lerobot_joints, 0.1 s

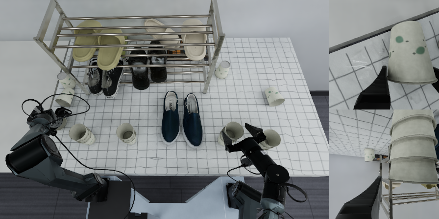R joints -30 41 -18 67 45 90, 229 -264 173, 82 29 -49, -35 93 -5, 97. L joints 35 99 -51 16 23 -48, 279 540 41, 23 33 -91, 93 -36 11, 72. Camera 1 -4 869, 41 3 -91, 4 -100 -2
{"right_j1.pos": -30.1, "right_j2.pos": 41.5, "right_j3.pos": -17.6, "right_j4.pos": 66.8, "right_j5.pos": 44.5, "right_j6.pos": 90.4, "right_grip.pos": 97, "left_j1.pos": 35.5, "left_j2.pos": 99.4, "left_j3.pos": -51.2, "left_j4.pos": 15.7, "left_j5.pos": 23.5, "left_j6.pos": -48.5, "left_grip.pos": 72}

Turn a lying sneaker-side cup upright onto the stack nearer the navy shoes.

{"right_j1.pos": -29.6, "right_j2.pos": 41.4, "right_j3.pos": -18.9, "right_j4.pos": 63.6, "right_j5.pos": 45.1, "right_j6.pos": 94.4, "right_grip.pos": 99, "left_j1.pos": 35.4, "left_j2.pos": 99.0, "left_j3.pos": -50.7, "left_j4.pos": 15.5, "left_j5.pos": 24.2, "left_j6.pos": -48.8, "left_grip.pos": 70}
